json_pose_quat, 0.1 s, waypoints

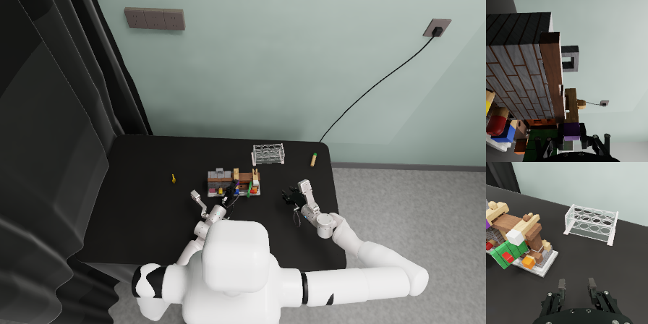R 453 -229 141, 78 46 -42, 50 -86 0, 33. L 476 12 150, 91 -42 0, 0 0 100, 22. Camera -137 -11 1309, 53 0 -85, 3 -100 3
{"right": {"position": [0.453, -0.229, 0.141], "rotation": [0.140, -0.813, -0.219, -0.520], "gripper": 0.033}, "left": {"position": [0.476, 0.012, 0.150], "rotation": [0.598, 0.595, 0.379, 0.380], "gripper": 0.022}}

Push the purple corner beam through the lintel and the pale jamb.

{"right": {"position": [0.453, -0.229, 0.142], "rotation": [0.139, -0.814, -0.219, -0.520]}, "left": {"position": [0.476, 0.012, 0.146], "rotation": [0.597, 0.597, 0.375, 0.383], "gripper": 0.020}}
